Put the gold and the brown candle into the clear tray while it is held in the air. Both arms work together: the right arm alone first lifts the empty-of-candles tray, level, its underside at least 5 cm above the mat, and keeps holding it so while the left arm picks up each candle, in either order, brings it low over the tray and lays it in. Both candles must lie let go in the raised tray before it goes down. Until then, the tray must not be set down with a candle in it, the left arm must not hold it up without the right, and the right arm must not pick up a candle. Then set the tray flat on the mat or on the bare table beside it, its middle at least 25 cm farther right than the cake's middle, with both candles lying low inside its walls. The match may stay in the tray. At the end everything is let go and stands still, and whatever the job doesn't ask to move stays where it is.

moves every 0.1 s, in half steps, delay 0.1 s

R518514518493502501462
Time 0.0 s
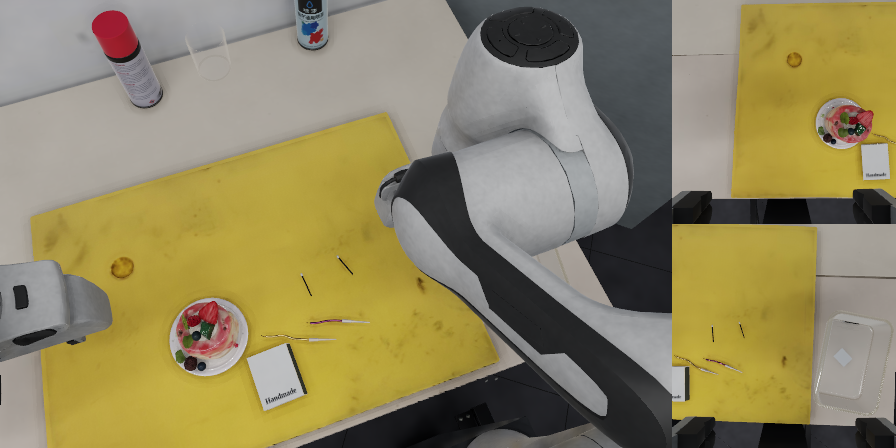C567 R536652322500600499593500536078e577567215 L419651278497600501594502533078e460568168

R539526536487502501462
R553536550480502500478
R565546564476502501500
R570552572472502499510
R571554575470500498500
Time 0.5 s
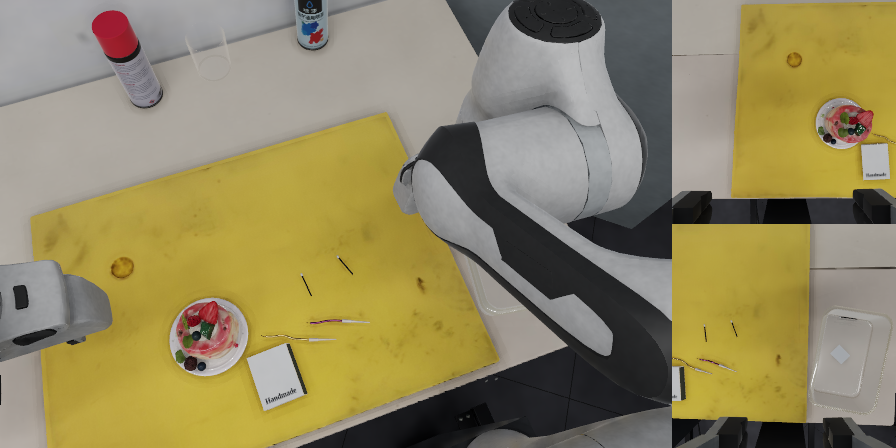C567 R544656328498600491594505533040e575564223 L419651278497600501594502533078e460568168

R553544561477500497500
R553544559476498496500
R554544557475498498500
R563546561473498497500
R553538550477500499500
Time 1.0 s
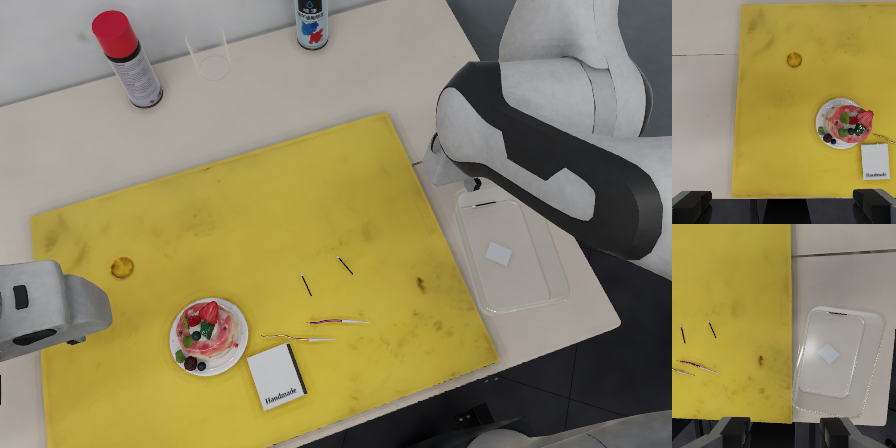C567 R554664338497598480595509531038e570561241 L419651278497600501594502533078e460568168

R554542553475500498500
R556546553474500500500
R560550559471500501500
R549542549475500503500
R550546551474500504500
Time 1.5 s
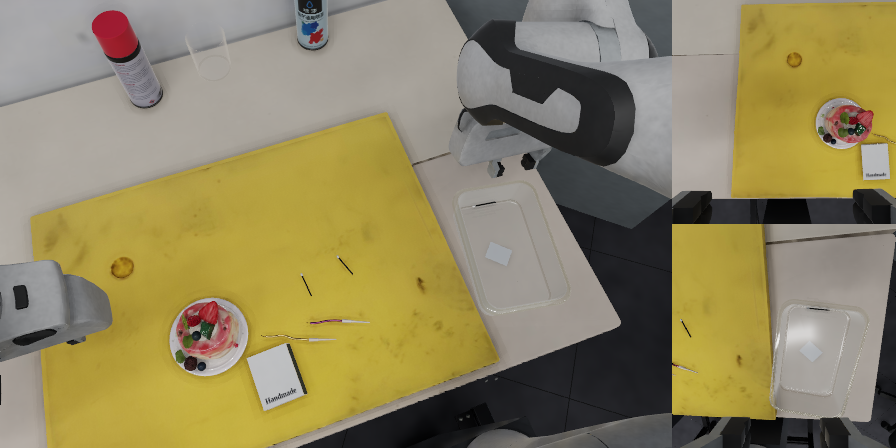C567 R563670345498595469595511528038e567562256 L419651278497600501594502533078e460568168

R550550551474502504500
R557556556472502504500
R545546547477502503500
R547552548476502505500
R549556549474502504500
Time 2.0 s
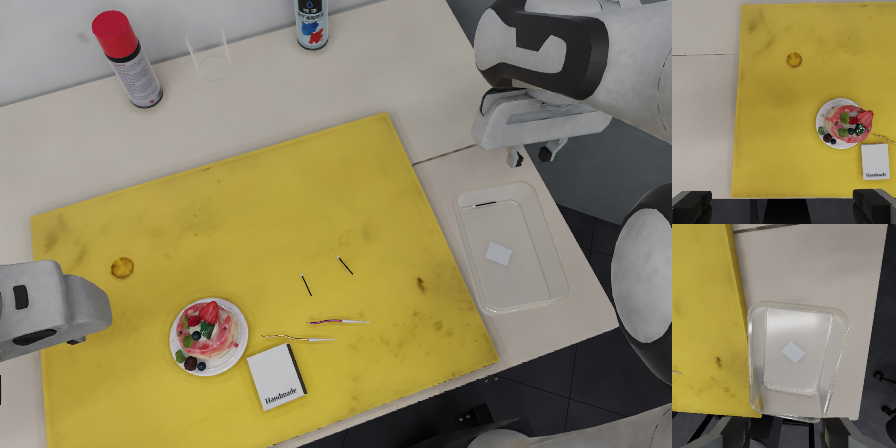C567 R573678352497591458596514525038e565566273 L419651278497600501594502533078e460568168

R556560552472502506500
R546550545478502506500
R548560542476502505500
R547566537476502505500
R548568535474502506500
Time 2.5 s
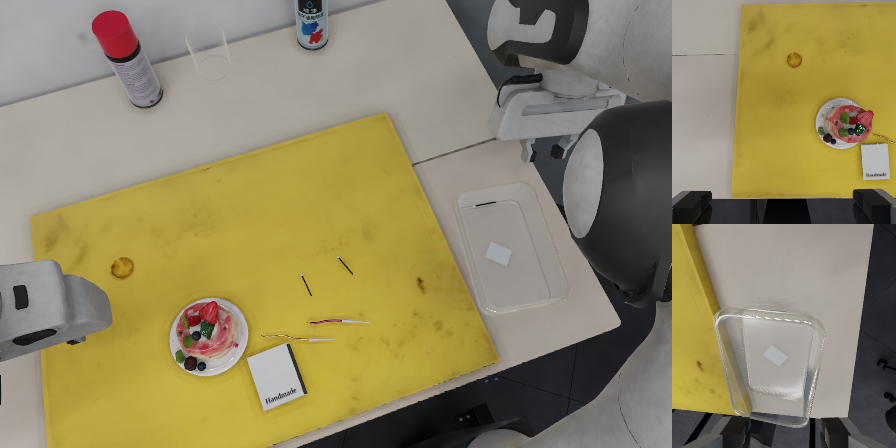C567 R581687358496585448596518521038e564574289 L419651278497600501594502533078e460568168

R541560532478502506500
R533558520481502505500
R522552509484502506500
R514546502487500505500
R512538498489500506500
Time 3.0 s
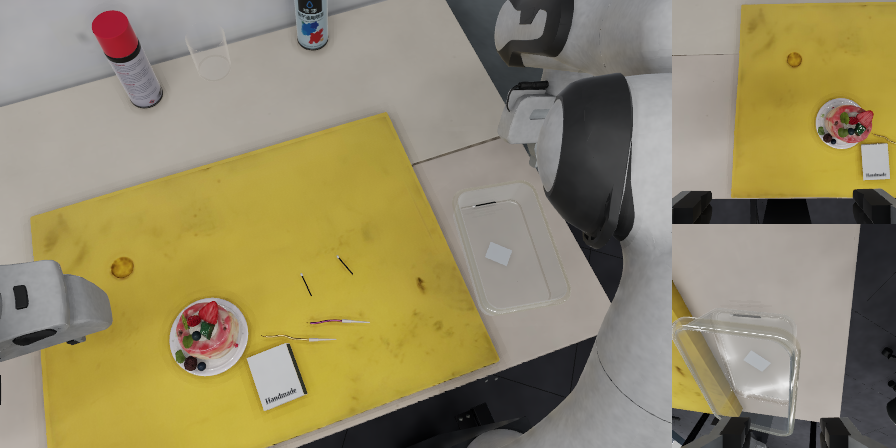C567 R588697361494579439596520518038e565583300 L419651278497600501594502533078e460568168

R510530498489500506500
R507526499491502505500
R507522499491502505500
R507522499493502506500
R507522499493502506500
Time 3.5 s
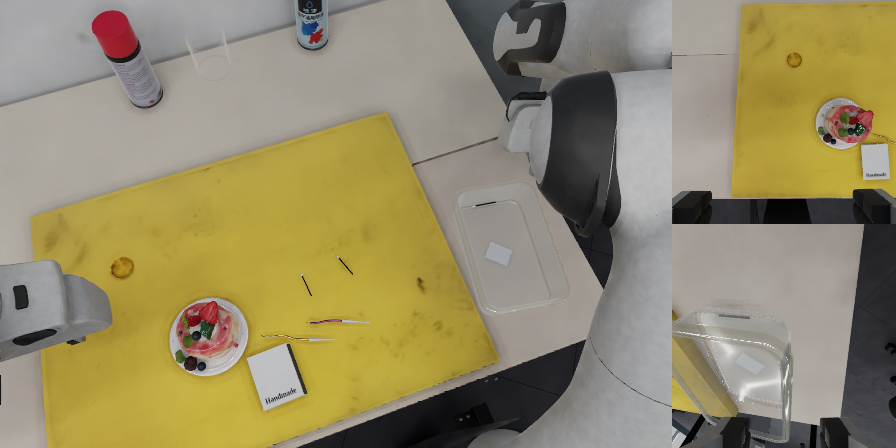C567 R589702360494577436596521517038e565586304 L419651278497600501594502533078e460568168

R507520499493502506500
R504516502493500506500
R503512503495500507500
R500508504496500505500
R500504504496500505500
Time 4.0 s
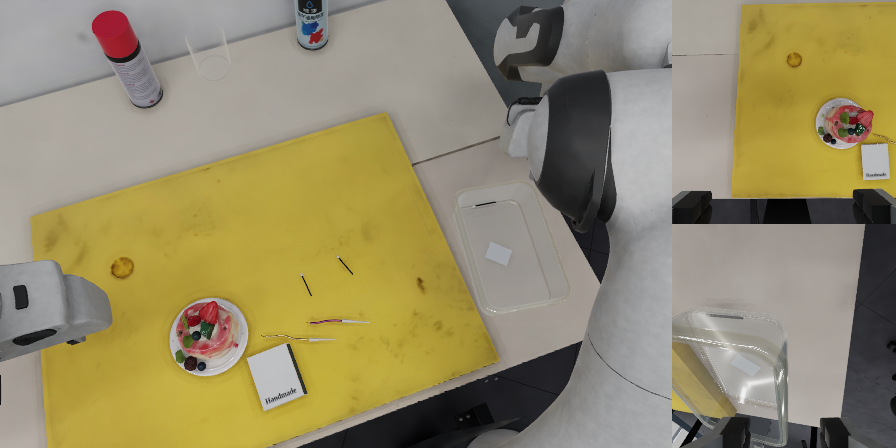C567 R590705359494575435596522516038e566588305 L419651278497600501594502533078e460568168

R500504504496500505500
R501504503496502505500
R501504503496502505500
R501504503496502505500
R501504503496500505500
R501504503496500505500
R501506503
R501506503
R499504502
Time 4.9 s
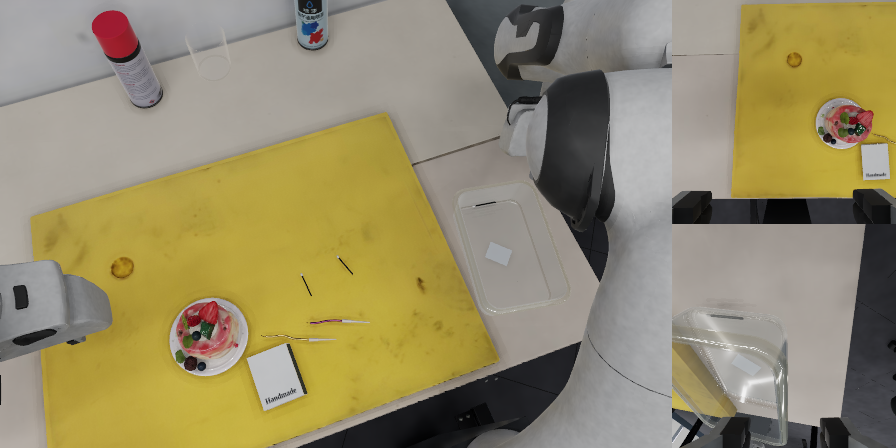C567 R590705359494575434596522516038e566589306 L419651278497600501594502533078e460568168

hold
hold
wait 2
R501504503
R501504503
hold
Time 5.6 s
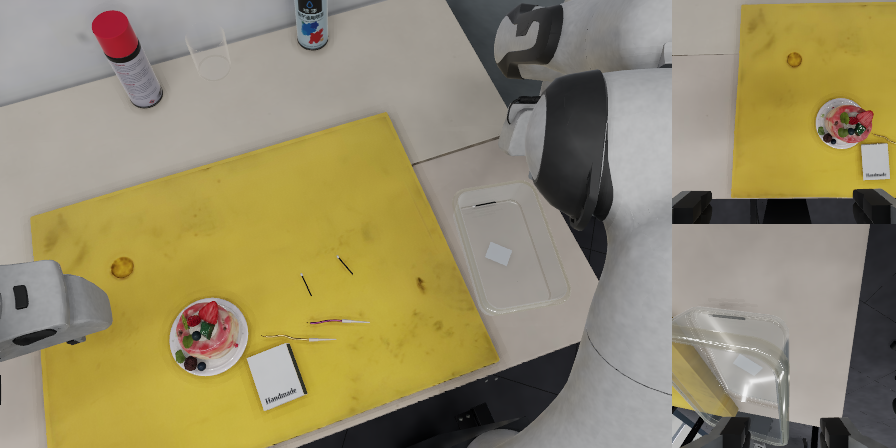C567 R590705359493574433596524516038e566589306 L419651278497600501594502533078e460568168

hold
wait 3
R498520480
R498536464500498500500
R496548453500496500500
R494548456
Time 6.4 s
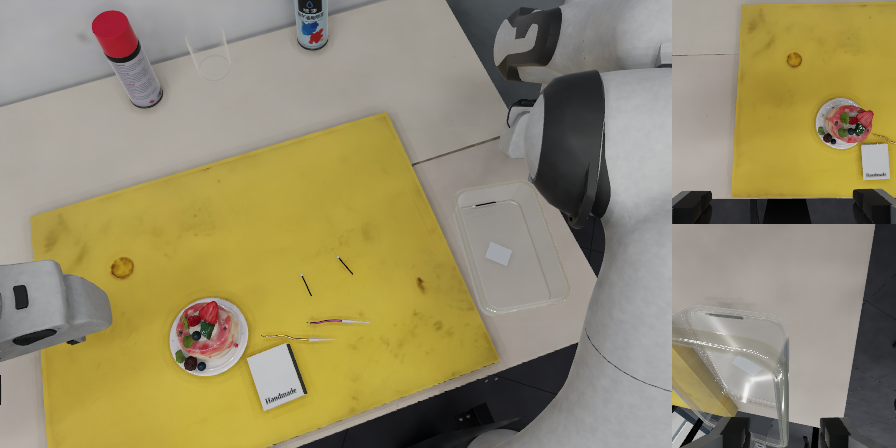C567 R590707358492573432596525516038e566590307 L419651278497600501594502533078e460568168

R493544460
R493536465504496500500
R493530469507498499500
R494524474507498499500
R493522475507498499500
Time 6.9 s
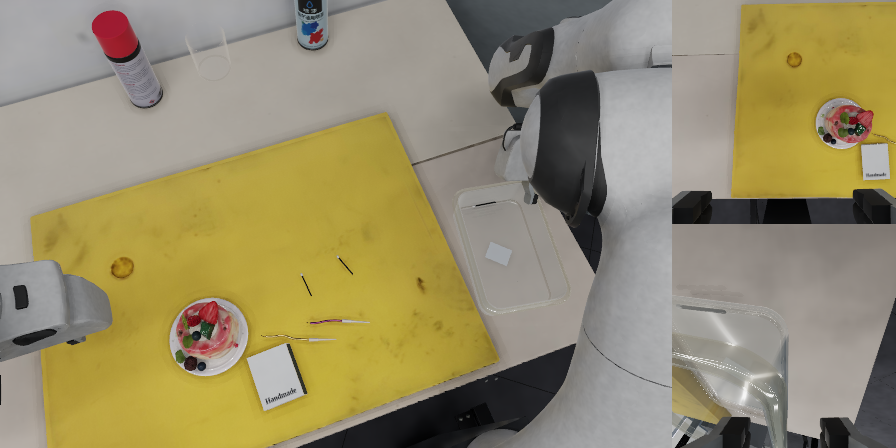C567 R590715352493572431595525516038e566591308 L419651278497600501594502533078e460568168

R492518477505498498500
R492518477
R492518477
R493518480505498498500
R494514482505498498500
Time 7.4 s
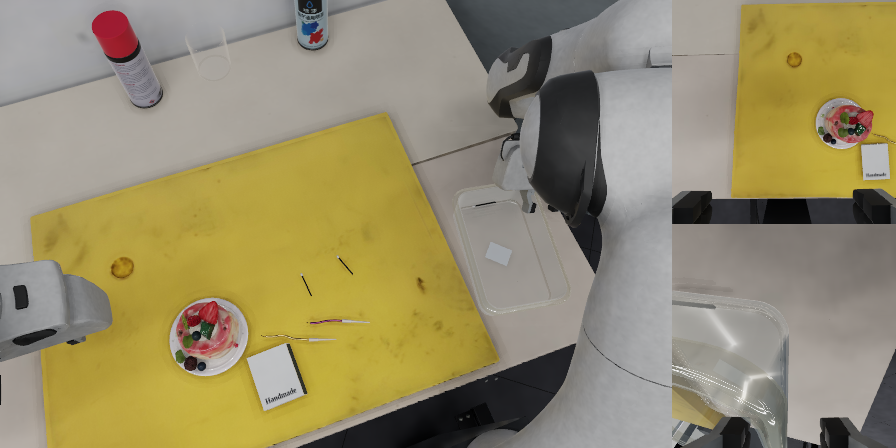C567 R589717349493572431595525516038e566591308 L419651278497600501594502533078e460568168

R495510487507498499500
R495508491507498499500
R495506491
R495504491
R495504491
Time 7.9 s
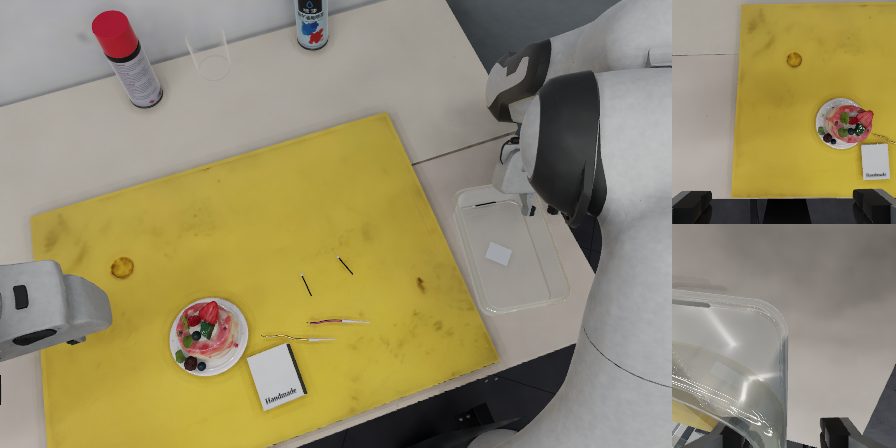C567 R590718349493573432595525517038e566591308 L419651278497600501594502533078e460568168

R495504491
R495504491
R493502491
R495498491
R496494494
R497492497
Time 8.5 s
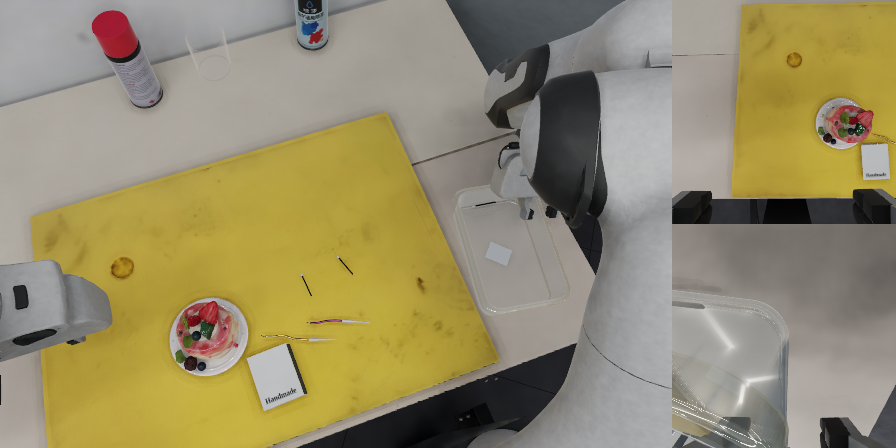C567 R589719348493574433595524518038e565591308 L419651278497600501594502533078e460568168

R498492499
R500494500
R500496500
hold
hold
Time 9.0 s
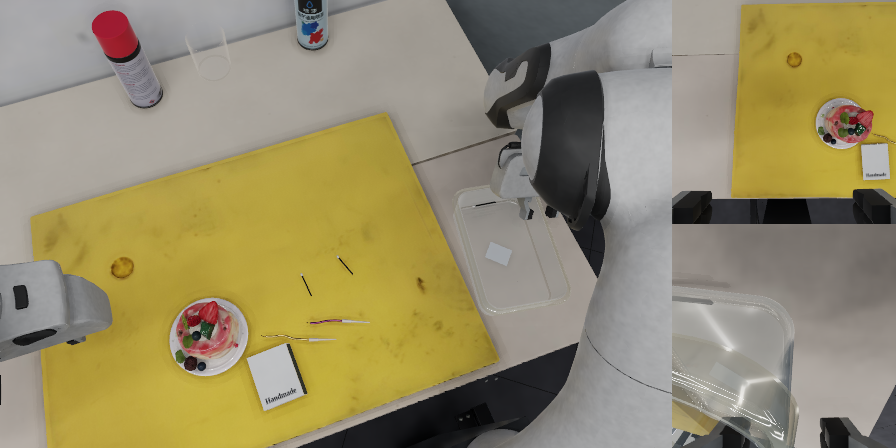C567 R589718348493575434595524518038e565590307 L419651278497600501594502533078e460568168

hold
hold
R502500501498500499462 L500500500500500500460
R502500501498500499462 L500500500500500500460
R502500501498500499477 L500500500500500500466
R502500501498500499489 L500500500500500500487
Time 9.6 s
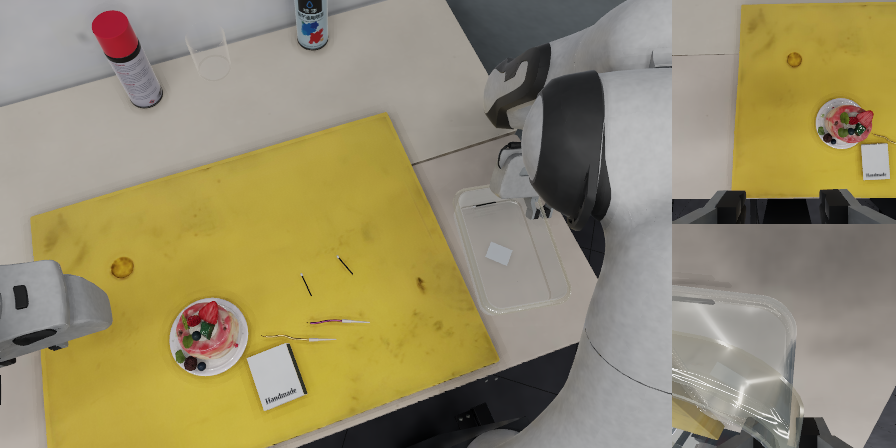C567 R589718347493575434595524518011e565589307 L419651278497600501594502533020e460568168

R502500501498500499489 L500500500500500500507
R502500501498500499489
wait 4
R502474501
R502446501
R497418501498502499490
R490392502500506500490
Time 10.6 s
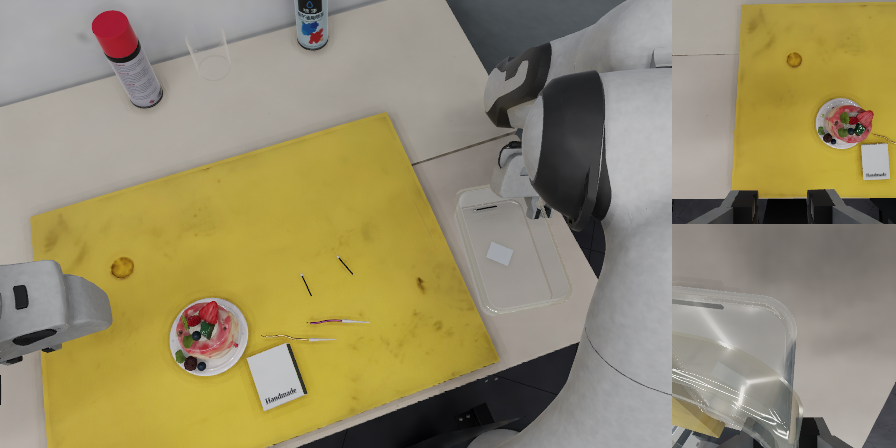C567 R589716347493574433595525518011e565588305 L419651278497600501594502533027e461568168

R488392504501506498490
R469398502501518498490 L527512507500490500500
R452412500499530497490 L554524511500478500500
R451434497498530499490 L559526514500476500500
R441452497499532502490 L573536517500472500500
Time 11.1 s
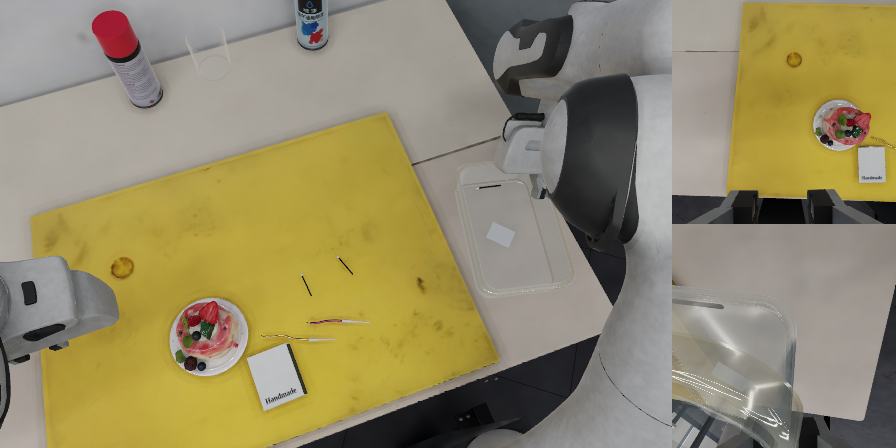C567 R585701349489574434597524510011e565582299 L422652279497600500593502538027e461568169

R436464497499534502490 L580542520501468498500
R430468497499538502490 L587548521501464498500
R424470496499538502490 L590554522501462498500
R421470497501540503490 L592556523501462498500
R419472497501538503490 L590556524501462498500
